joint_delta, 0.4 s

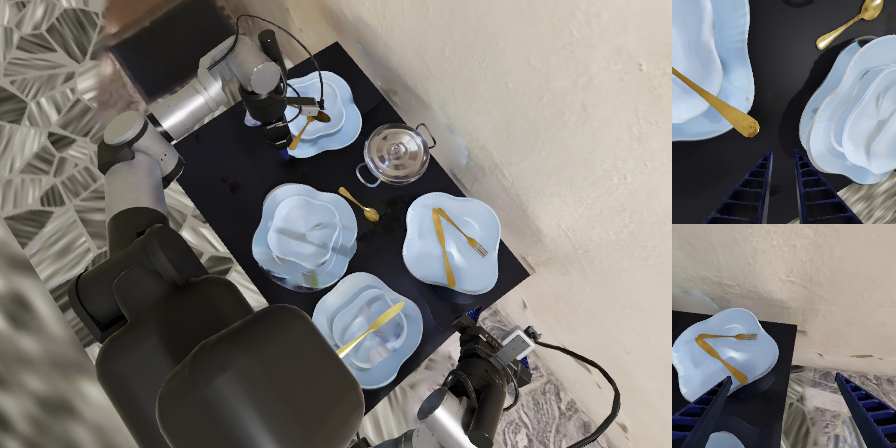R joints -10 -6 -7 -139 -15 88 -92, 433 -217 218, 80 14 -59, 14 -99 -4, 103. L joints -24 63 -5 -78 80 94 111, 340 408 119, 1 -30 -95, -35 -89 28, 24. Camera 164 -13 1098, 15 19 -97, 78 -62 0

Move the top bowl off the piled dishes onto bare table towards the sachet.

L614506546473637473443501
